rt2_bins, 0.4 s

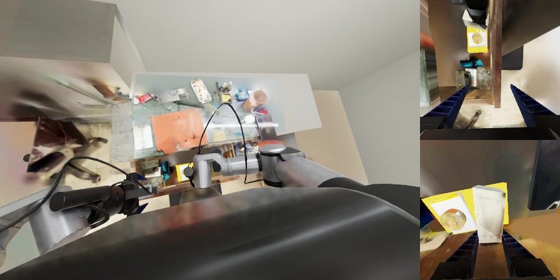R 64 -32 -126, -8 1 -100, -15 -99 0, 46. L 56 212 32, -8 -35 -93, -100 -2 10, 99. Camera 136 10 628, 18 -20 -96, -16 -97 17

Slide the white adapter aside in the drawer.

0 128 128 132 128 128 128 254 128 128 128 128 128 128 13
